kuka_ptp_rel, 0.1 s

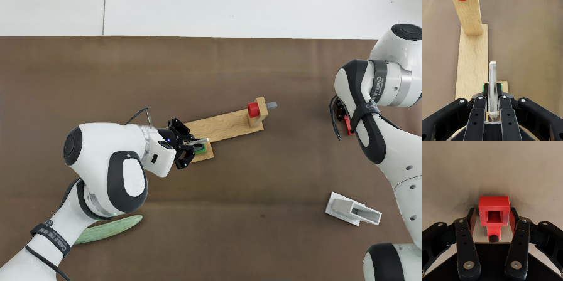R joints 16 48 -26 -73 14 99 -20, 657 -435 13, -32 -7 -95, 21 -98 0, 50. L joints -22 10 -8 -120 -52 144 91, 552 57 133, 12 -59 -80, -98 -21 1, 14. Camera 454 24 877, 14 -1 -99, -1 -100 1

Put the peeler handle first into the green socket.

R: PTP_REL {A1 -0.06, A2 0.13, A3 0.04, A4 0.14, A5 0.01, A6 0.00, A7 0.00}
R: GRIP(50.2)
L: PTP_REL {A1 0.06, A2 0.21, A3 -0.01, A4 0.10, A5 -0.15, A6 -0.11, A7 0.38}
L: GRIP(0.0)
